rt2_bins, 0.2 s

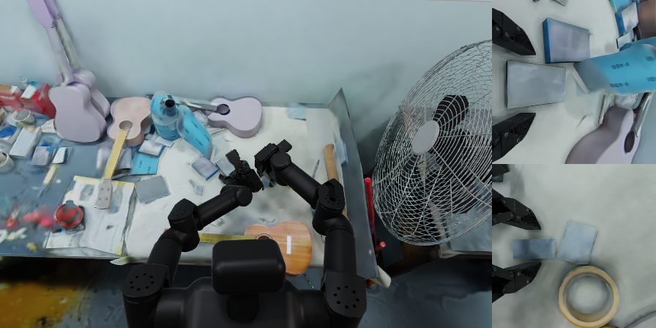R 566 -99 8, 6 -7 -100, -72 -70 0, 58. L 618 80 8, 56 42 -71, 65 -76 6, 96. Camera -44 1 1249, 49 0 -87, 3 -100 1

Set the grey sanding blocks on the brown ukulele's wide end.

0 128 128 128 128 128 128 138 128 128 129 128 128 128 123
